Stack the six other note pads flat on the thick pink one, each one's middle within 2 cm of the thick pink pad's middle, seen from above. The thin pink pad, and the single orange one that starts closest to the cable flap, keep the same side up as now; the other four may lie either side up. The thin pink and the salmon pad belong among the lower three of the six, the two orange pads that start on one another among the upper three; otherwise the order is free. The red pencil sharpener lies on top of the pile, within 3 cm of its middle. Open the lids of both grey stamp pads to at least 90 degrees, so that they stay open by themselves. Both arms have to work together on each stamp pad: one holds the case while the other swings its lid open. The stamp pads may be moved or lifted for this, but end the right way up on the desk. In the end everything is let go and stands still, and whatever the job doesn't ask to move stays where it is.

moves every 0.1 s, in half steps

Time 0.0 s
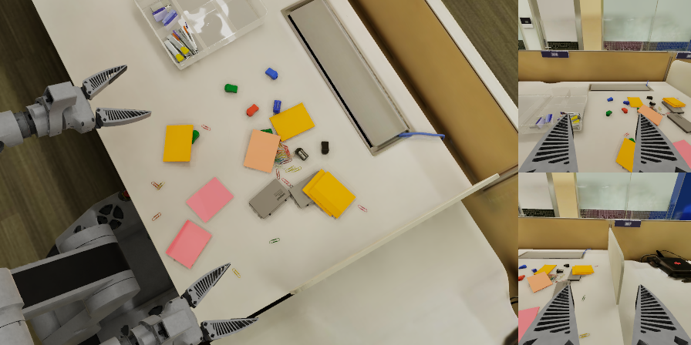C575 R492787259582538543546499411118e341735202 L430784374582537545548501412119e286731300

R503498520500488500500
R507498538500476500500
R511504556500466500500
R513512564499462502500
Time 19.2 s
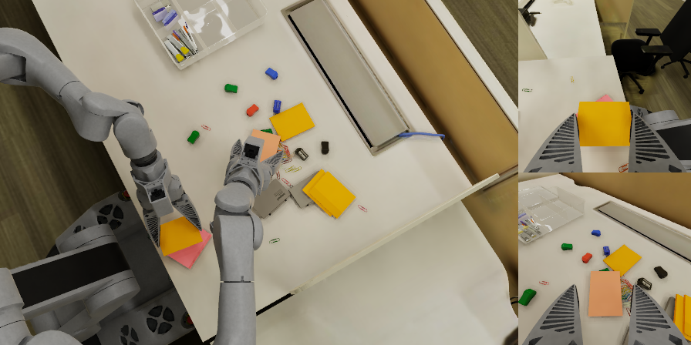C575 R501816348517577561596500472100e476746217 L451818291517581443405497468098e372747389

R497510494 L531524460507528495490
R498508495 L527538471506518494490
R498508495 L512538486504510497490
R498508495 L507528495
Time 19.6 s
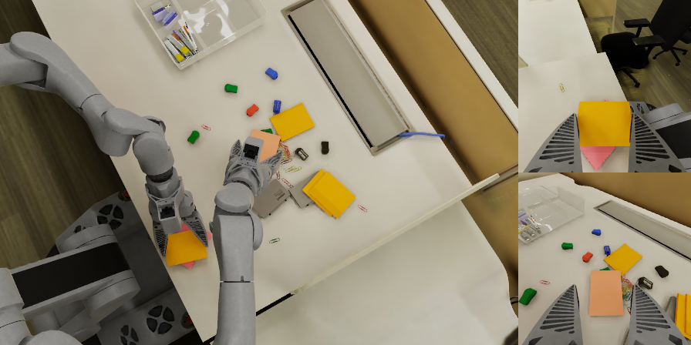C575 R501817348517578561596501472100e476747217 L454825286512582444402500479098e382747386

R500506496 L508518502
R502502496 L504514502e505492503
L502510501e506490506
L505504507
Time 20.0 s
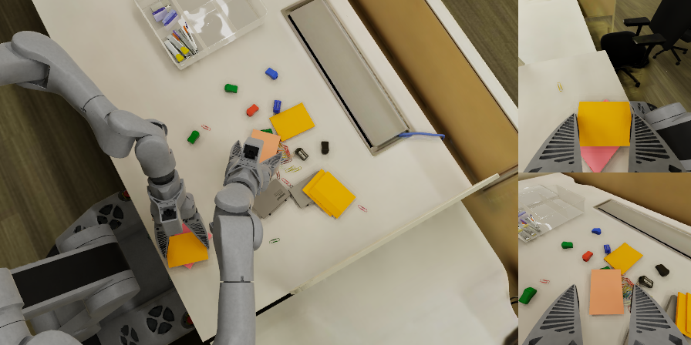C575 R501817347517578561596501472100e476747217 L454827285512582444402500479098e383747386

L505502507501500498524
L500504504500500500524
L500500504502500501517
L501496503
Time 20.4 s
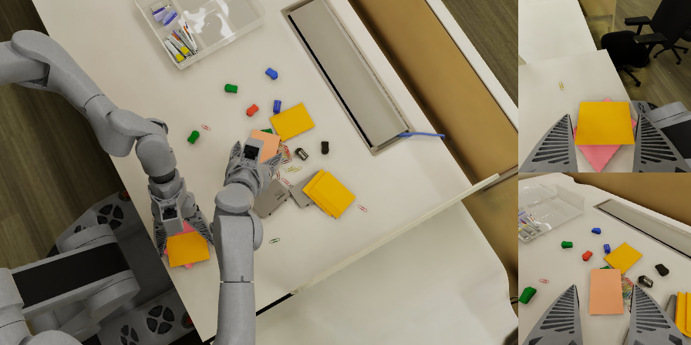C575 R501817347517578560596501472100e476747217 L455827286512582444402500479119e383746387

L501478503
L498466499
L502468501
L502474501
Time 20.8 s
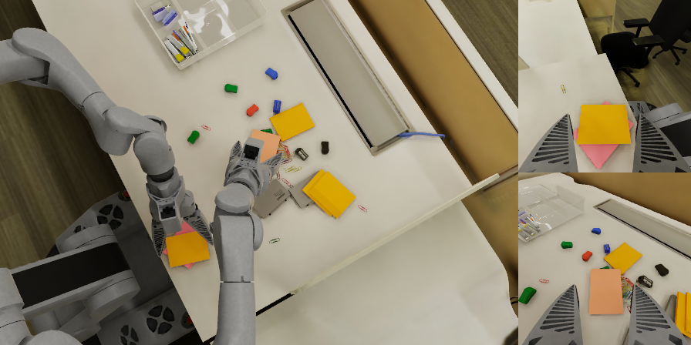C575 R501817347517578560596501472100e476747217 L454822286512582444402500480119e384745387

L502476501
L502478501
L502482501
L503484499
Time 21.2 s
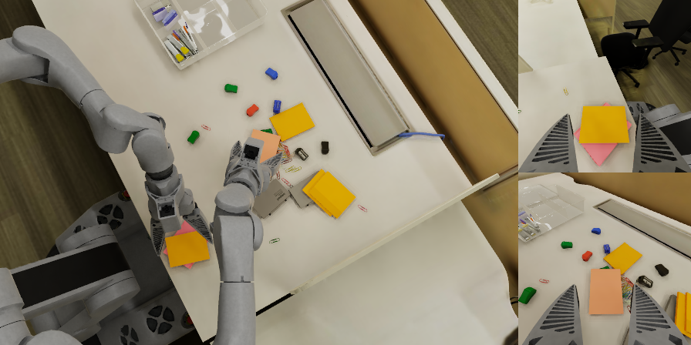C575 R501817347517578560596501472100e476747217 L454819286512582444402500479119e385744388

L503486499
L501484498e507484508
L500484500e506482510
L503492506
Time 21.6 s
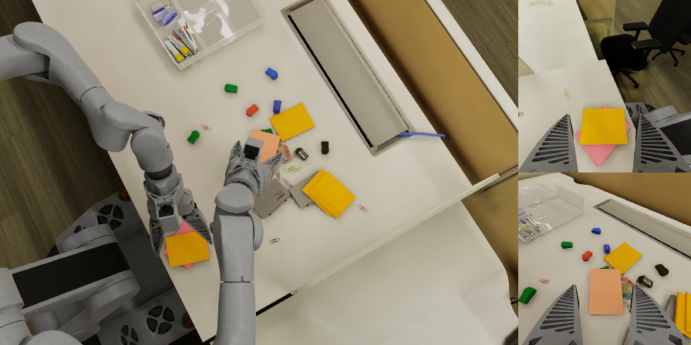C575 R501817347517578560596501472100e476747217 L454816286512582444402500480119e386742389

L503498504
hold
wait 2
R506520510502500501493
R513538518503498504493
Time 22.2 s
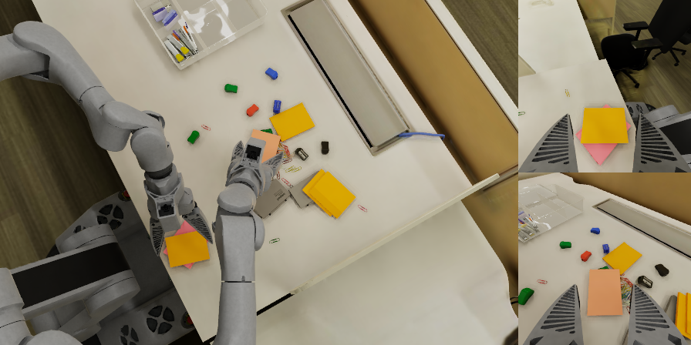C575 R502819348516578561596502472095e476747218 L455816286512582444402500480119e386741389

R508546523503498504489
R504542522502500501493
R499532520
R497524514
